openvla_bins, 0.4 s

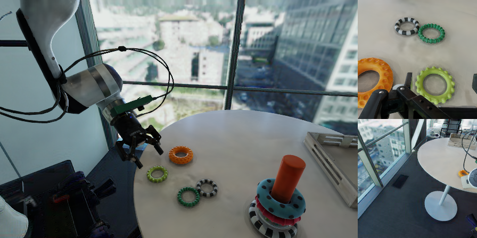R -84 129 558, 61 77 -19, -66 35 -67, 81. Camera 432, 0 -88 -47

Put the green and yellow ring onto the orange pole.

134 142 128 128 128 128 234
